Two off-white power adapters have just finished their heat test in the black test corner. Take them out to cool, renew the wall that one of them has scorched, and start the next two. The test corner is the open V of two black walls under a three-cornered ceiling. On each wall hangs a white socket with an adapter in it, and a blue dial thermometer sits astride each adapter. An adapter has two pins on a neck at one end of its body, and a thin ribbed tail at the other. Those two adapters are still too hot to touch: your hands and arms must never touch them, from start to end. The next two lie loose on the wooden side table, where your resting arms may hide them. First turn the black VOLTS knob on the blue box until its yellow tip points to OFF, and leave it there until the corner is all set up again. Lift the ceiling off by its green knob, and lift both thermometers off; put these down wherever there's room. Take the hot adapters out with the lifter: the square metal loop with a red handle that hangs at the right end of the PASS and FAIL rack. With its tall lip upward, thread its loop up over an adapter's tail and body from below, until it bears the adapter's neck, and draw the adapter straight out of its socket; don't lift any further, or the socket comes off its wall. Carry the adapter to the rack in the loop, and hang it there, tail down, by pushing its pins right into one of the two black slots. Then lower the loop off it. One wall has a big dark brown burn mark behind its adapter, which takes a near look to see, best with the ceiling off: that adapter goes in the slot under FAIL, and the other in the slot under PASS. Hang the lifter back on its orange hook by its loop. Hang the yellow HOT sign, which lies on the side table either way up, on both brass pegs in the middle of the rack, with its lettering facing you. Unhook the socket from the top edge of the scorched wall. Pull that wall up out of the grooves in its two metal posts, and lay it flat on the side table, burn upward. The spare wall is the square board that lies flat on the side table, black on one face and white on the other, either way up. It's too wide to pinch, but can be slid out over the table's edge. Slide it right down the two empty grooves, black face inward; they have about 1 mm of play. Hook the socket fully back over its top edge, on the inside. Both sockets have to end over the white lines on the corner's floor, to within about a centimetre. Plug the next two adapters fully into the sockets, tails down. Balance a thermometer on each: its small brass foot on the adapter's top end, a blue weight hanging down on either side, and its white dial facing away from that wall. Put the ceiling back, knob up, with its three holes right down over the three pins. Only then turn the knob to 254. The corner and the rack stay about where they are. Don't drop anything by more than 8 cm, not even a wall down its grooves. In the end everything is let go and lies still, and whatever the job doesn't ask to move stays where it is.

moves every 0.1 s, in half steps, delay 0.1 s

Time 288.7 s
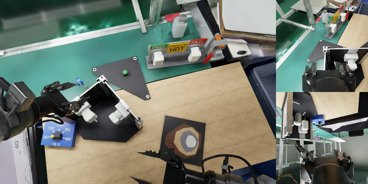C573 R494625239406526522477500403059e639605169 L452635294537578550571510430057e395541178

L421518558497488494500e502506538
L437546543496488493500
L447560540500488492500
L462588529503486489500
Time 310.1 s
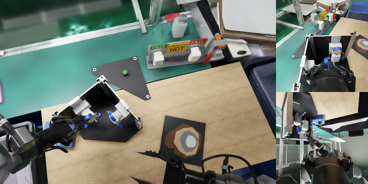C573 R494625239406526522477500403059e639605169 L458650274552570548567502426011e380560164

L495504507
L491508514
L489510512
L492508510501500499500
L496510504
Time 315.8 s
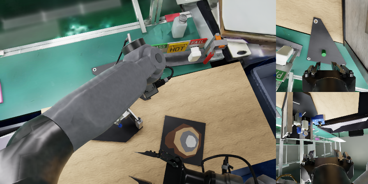C573 R494625239406526522477500403059e639605169 L484667323478591536415501447033e455549235

L503548516
L504534510e488534522
L501516507e484524515
L501508499
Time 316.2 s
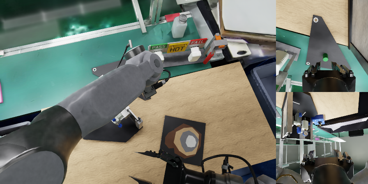C573 R494625239406526522477500403059e639605169 L485677326478591536415501447033e454557241

hold
hold
hold
L495524510500498500500
L491550517500494500500
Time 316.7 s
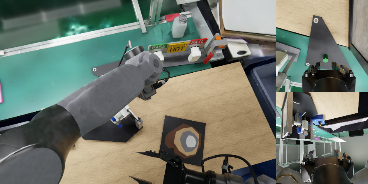C573 R494625239406526522477500403059e639605169 L485678326478591536416501446033e453559242

L489558518
L492548515e486544523
L495530515e478536517
L497526506
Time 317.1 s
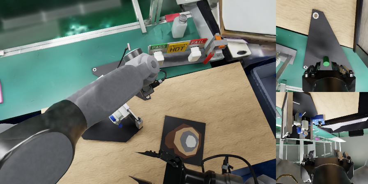C573 R494625239406526522477500403059e639605169 L483687330477590536417501445033e453565246

L498512504
L500504503
hold
hold
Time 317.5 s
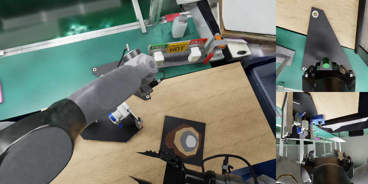C573 R494625239406526522477500403059e639605169 L482689330477591535417501444033e452568247

L503502500501500499466
L503502500501500499466
L501502499499500499478
L501502499499500499480
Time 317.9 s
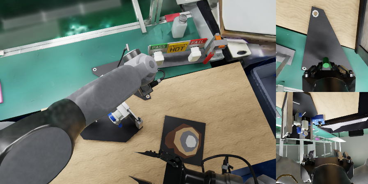C573 R494625239406526522477500403059e639605169 L482689331477590536417501444021e452568247

L501502499500500500480
L503502497500500500480
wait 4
L501470499
L501438499
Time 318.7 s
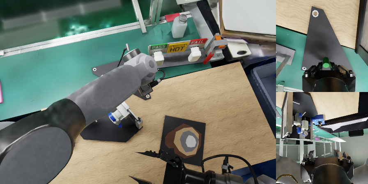C573 R494625239406526522477500403059e639605169 L482689330477591535417501444021e452567246

L498400504501502499490
L497382506501504499490e465450470
L497376506500504500490e465454470
L500376506501506499490
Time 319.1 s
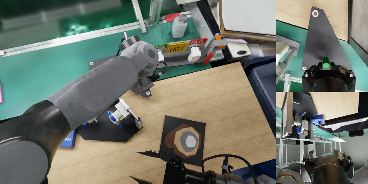C573 R494625239406526522477500403059e639605169 L482671330478591535416501446021e448559242

L500374508
L495374507503504500490
L493388498503500500490
L486398488
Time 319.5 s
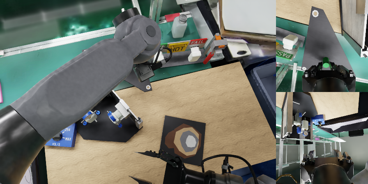C573 R494625239406526522477500403059e639605169 L482647329479591536414501449021e444551235

L482420471501492499490
L481434458500488500490
L475456436500484500490
L470466422501480501490
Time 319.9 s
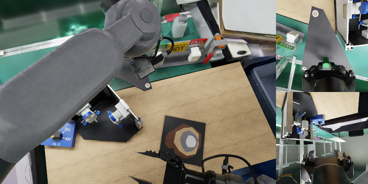C573 R494625239406526522477500403059e639605169 L479633323477591535418502443021e440543228

L461480403500474503490e482450438
L459490394499470501490e487448431
L455494393500470503490
L455496393500472503490
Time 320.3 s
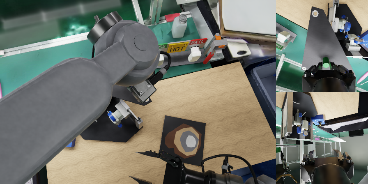C573 R494625239406526522477500403059e639605169 L472629303471591530431502427021e436535217

L462498410499478501490
L470498430499482501490e504468445
L478506452500486500490e518470457
L483510472503492503490
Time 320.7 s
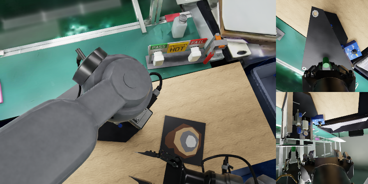C573 R494625239406526522477500403059e639605169 L466630286466591523444501417021e433529207

L489520485
L496526496
L497516500
L497506500e509496498
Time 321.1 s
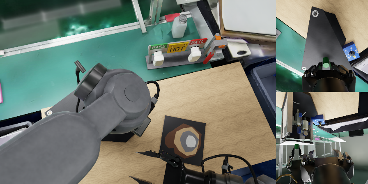C573 R494625239406526522477500403059e639605169 L464634283465591523446500416021e435528205

Le509496495
L498496504
L500498503
L500498503
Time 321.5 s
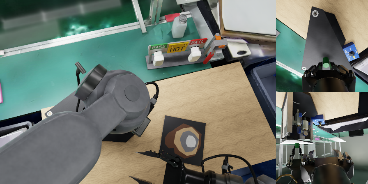C573 R494625239406526522477500403059e639605169 L464634283465591523446500416021e436528205

L500498503
L500498503
L500498503
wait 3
L500504500499498499490
L500508500
L500510500
L501510501
L500510500
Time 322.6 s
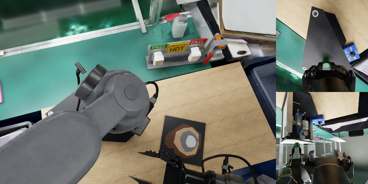C573 R494625239406526522477500403059e639605169 L464635283465591523446501416021e436528205

L499510499
L499510499
L499512499e507498499
L499512499e507498499
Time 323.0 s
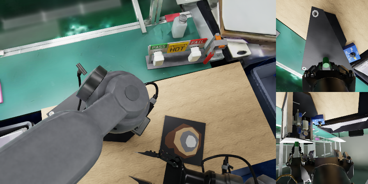C573 R494625239406526522477500403059e639605169 L464637283465591523447501415021e436528206

L499510499
L500512500
L500510500
L499510499
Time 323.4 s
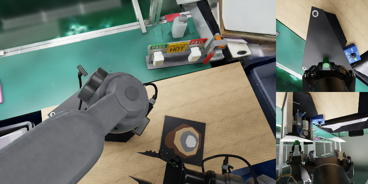C573 R494625239406526522477500403059e639605169 L464639283465591523447501415021e437528206

L500510500
L500510500
L500508500
L500506500
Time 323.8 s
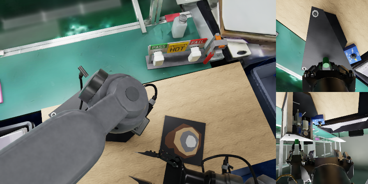C573 R494625239406526522477500403059e639605169 L464640283465591522447501415021e437528207

L499506499
L500500500
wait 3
L500500500500500500514
L500500500500500500514
L500500500500500500511
hold
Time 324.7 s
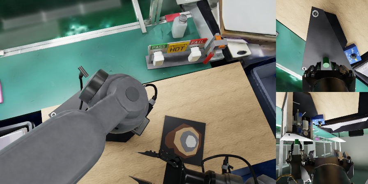C573 R494625239406526522477500403059e639605169 L464640283465591523447501415032e437528207

hold
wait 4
L506472495
L512444489
L506430489499498496500
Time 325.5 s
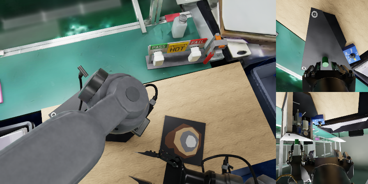C573 R494625239406526522477500403059e639605169 L464637282465591522447500415033e437528206

L495434486496496496500
L470438479492490491500
L452440473489488488500
L429438472488480484500e463490444
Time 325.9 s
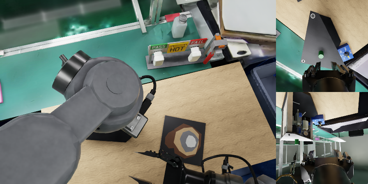C573 R494625239406526522477500403059e639605169 L462624278469593516449498414033e433526199

L419434470487472479500e472488439
L411434476491466481500
L417442480494464481500
L430452482494464484500e519482459
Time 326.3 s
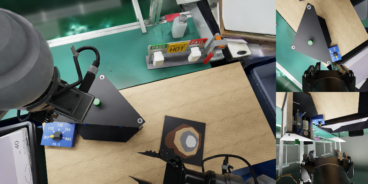C573 R494625239406526522477500403059e639605169 L446612272480598503467496406033e426524189

L434454484495464486500e569466460
L427468485499464490500
L424484485499464490500
L437526478498468489500e506496489
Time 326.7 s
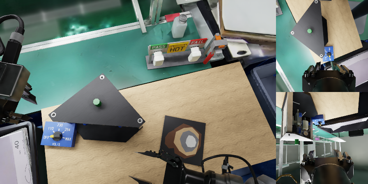C573 R494625239406526522477500403059e639605169 L434605269491600497490496401033e431521183

L442556477499472493500
L456590475499480493500
L466608474499486493500
L473616473499490496500
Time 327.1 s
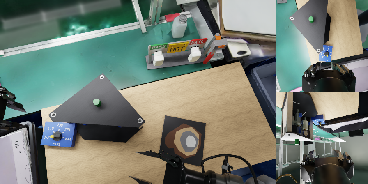C573 R494625239406526522477500403059e639605169 L424618266498600496507496400033e428522181

L479618476500492497500
L484620477500496497500
L489622475500498497500
L491620475500498500500
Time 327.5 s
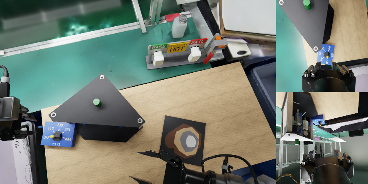C573 R494625239406526522477500403059e639605169 L419641263500600499511499401033e422525184

L493618477500500500500
L494598478e463528531
L495576480e465526524
L499552490500500500500
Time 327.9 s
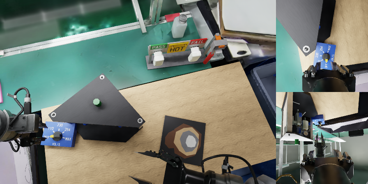C573 R494625239406526522477500403059e639605169 L418662260500600500511500401033e415530190

L500538492
L499520493
L499508496
hold
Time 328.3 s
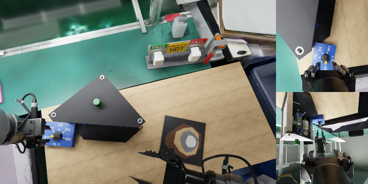C573 R494625239406526522477500403059e639605169 L418668259500600500511500401033e413532192

hold
L499526499500496500500
L496550498500490500500
L500554492496492498500
L502546493
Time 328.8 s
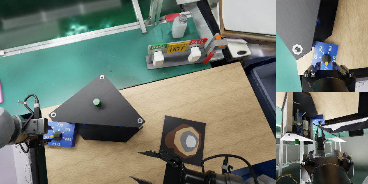C573 R494625239406526522477500403059e639605169 L417674259500600500515500401033e411534195

L501532499
L499522501
L500510503
L500504503
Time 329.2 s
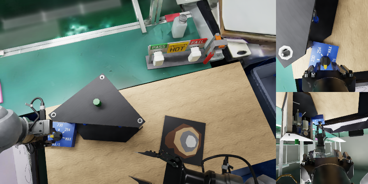C573 R494625239406526522477500403059e639605169 L417680258501600498516498401033e410537199

hold
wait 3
L499500501501500501494
L499500501501500501494
L501500499500500500488
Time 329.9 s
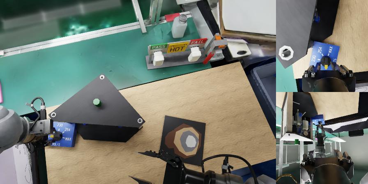C573 R494625239406526522477500403059e639605169 L417681259500600499516499401031e410537200

L500500497499500499488
L500500497500500500488
L500500497500500500489
L500500497500500500491
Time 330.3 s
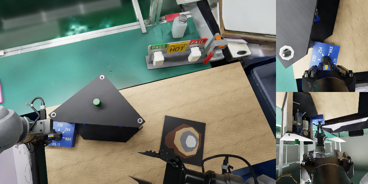C573 R494625239406526522477500403059e639605169 L417681259500600499516499401017e410537200

L501500499500500500492
L501498499500500500494
L500498500500500500495
L500498500500500500495
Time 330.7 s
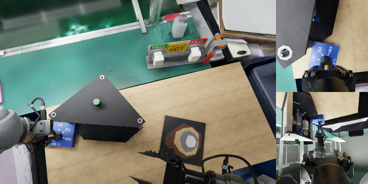C573 R494625239406526522477500403059e639605169 L417681259500600499516499401011e410537200

L501498499500500500504
hold
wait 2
L500498500500528503500
L501498501500554506500
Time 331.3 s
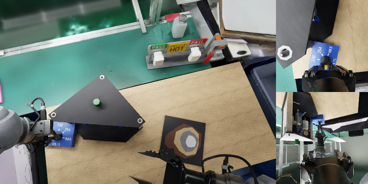C573 R494625239406526522477500403059e639605169 L417681259500600499512499401010e410537200

L501498501500562506500
L500498500500564506500
L500498500501564507500
L501498499503564506500
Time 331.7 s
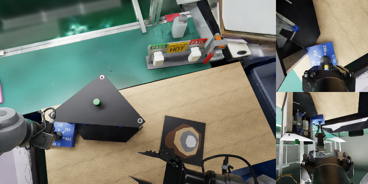C573 R494625239406526522477500403059e639605169 L417681259496600500472499404010e412536200

L501498499503564506500e488500484
L501498499503562506500e484502482
L503498500504562504500
L503498500504562502500
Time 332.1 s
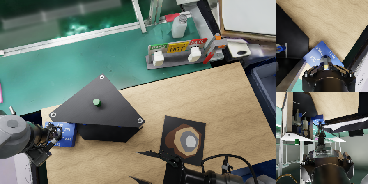C573 R494625239406526522477500403059e639605169 L416681259492600506427499432010e410536198

L501500499504562502500
L501500499506562503500
L501498499507562502500
L501498499506562500500
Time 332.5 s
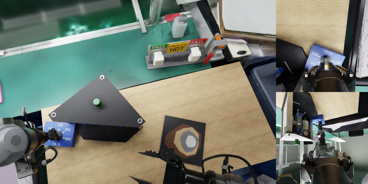C573 R494625239406526522477500403059e639605169 L416681259494599512405498468010e405537193

L501500499504562499500e477510472
L500500500504562499500e490502480
L501500499506560497500
L501498499506560497500
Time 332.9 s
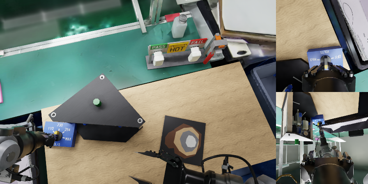C573 R494625239406526522477500403059e639605169 L417681260503598518402499522010e400540187

L500498500504562496500e504496496
L501500499504562496500e515488508
L499500499504560496500
L501500499503560494500
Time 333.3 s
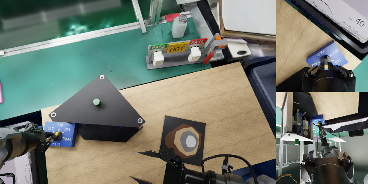C573 R494625239406526522477500403059e639605169 L417681260513597518424499565010e398540185

L500500500502534496500
L499500501500506500500
hold
hold
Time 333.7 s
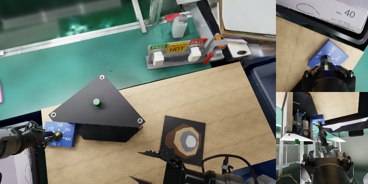C573 R494625239406526522477500403059e639605169 L417681260519597516438499579010e397541186

hold
hold
R500500500500500500528 L500500500500500500540
R500500500500500500528 L500500500500500500540
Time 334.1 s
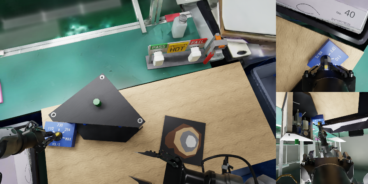C573 R494625239406526522477500403059e639605169 L417681260519597516438499579010e397541186

R500500500500500500519 L499500499500500500540
L499500499500500500540
L500500500500500500536
L500502500500500500523
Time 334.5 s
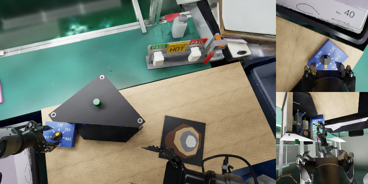C573 R494625239406526522477500403087e639605169 L417680260519597516438499579071e397541186

L499502499500500500509
hold
hold
hold
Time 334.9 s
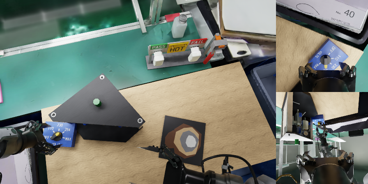C573 R494625239406526522477500403087e639605169 L417680260519597516438499579087e398541185

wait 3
L494472497
L489444491
L485422489
L485416486
L486428491
